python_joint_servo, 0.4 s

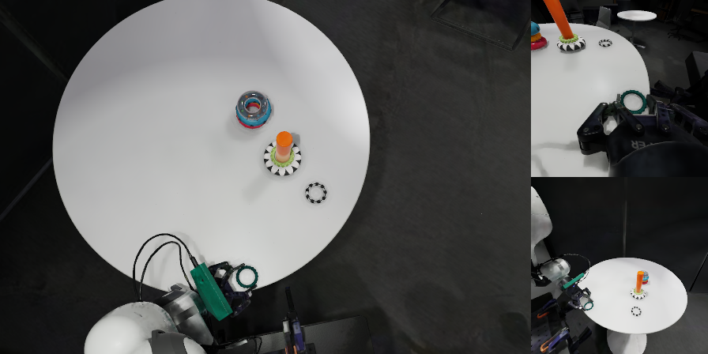R joints 33 30 -8 -149 -84 130 0, 349 -33 13, 28 -77 -58, -94 -34 0, 61. Camera 323 -88 1294, 21 -4 -98, -20 -98 -1
arm.servo_j([0.568, 0.527, -0.148, -2.606, -1.462, 2.270, -0.003])
arm.gripper.move(0.061)

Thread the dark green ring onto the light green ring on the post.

arm.servo_j([0.548, 0.364, -0.179, -2.661, -1.438, 2.254, -0.135])
arm.gripper.move(0.021)
